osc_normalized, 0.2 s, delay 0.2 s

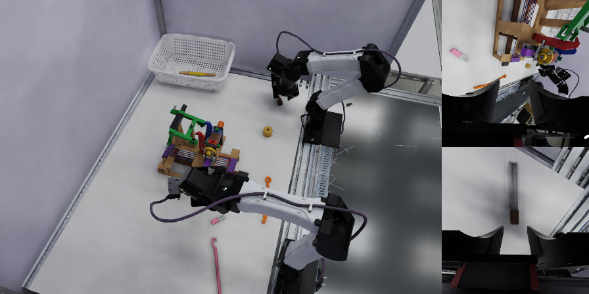R 154 -380 48, 18 -43 -88, -91 -41 1, 50. L 279 157 202, 36 -61 -71, 22 -68 70, 60. Camera 126 621 1074, 16 -55 -82, -96 -28 -1

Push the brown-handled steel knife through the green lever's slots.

[0.005, -0.011, -0.028, 0.000, 0.000, 0.000, -0.17, 0.000, 0.000, 0.000, 0.000, 0.000, 0.000, -0.43]
